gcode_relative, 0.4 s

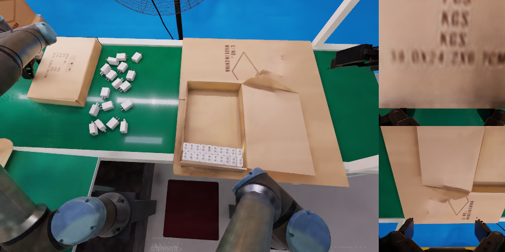R 377 -356 427, 48 2 -87, -1 100 2, 88. L 615 794 33, -1 17 -98, -100 -3 1, 88. Camera 70 -6 778, 37 4 -93, 6 -100 -2

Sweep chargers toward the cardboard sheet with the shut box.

T2 G91 G1 X0.1 Y-67.0 Z0.3
